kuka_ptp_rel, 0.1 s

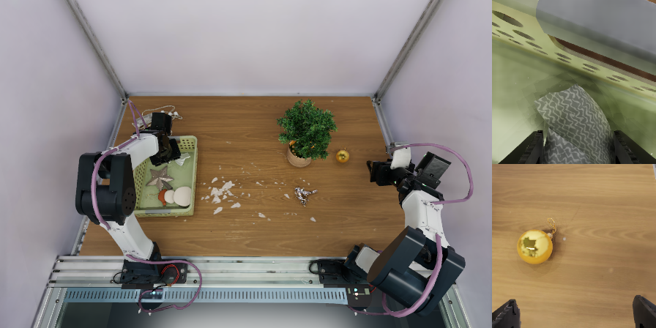R joints -36 67 38 -14 -33 -27, 309 -416 136, 81 8 -59, 9 -100 -1, 64. L joints -3 104 65 -30 -11 -24, 400 319 36, 36 17 -92, 40 -92 -2, 39. Camera -112 19 849, 51 0 -86, 0 -100 0

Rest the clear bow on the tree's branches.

R: GRIP(64.3)
L: PTP_REL {A1 0.06, A2 0.07, A3 -0.03, A4 -0.01, A5 0.02, A6 0.06}
L: GRIP(37.2)
